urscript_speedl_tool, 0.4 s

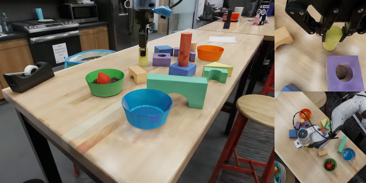R 25 205 718, 0 100 0, 12 0 99, 38. Camera 262, -1 48 88, 100 1 0

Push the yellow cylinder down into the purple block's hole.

speedl(in_tool([-0.001, 0.000, -0.024, 0.00, 0.00, 0.00]), a=5)
rq_move(255)
